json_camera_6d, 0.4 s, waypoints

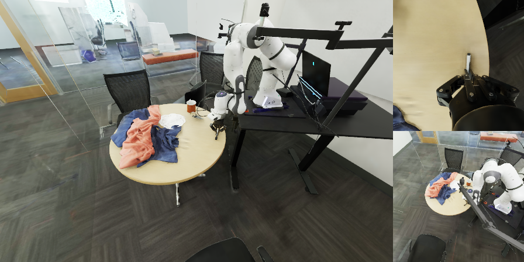R 167 19 1189, 0 75 66, 97 16 -18, 9. Camera 808, 0 -75 -66
{"arm": {"position": [0.167, 0.019, 1.189], "rotation": [0.241, -0.637, 0.732, 0.970, 0.158, -0.183], "gripper": 0.009}}

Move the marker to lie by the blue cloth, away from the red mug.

{"arm": {"position": [0.156, -0.013, 1.146], "rotation": [0.241, -0.637, 0.732, 0.970, 0.158, -0.182], "gripper": 0.000}}
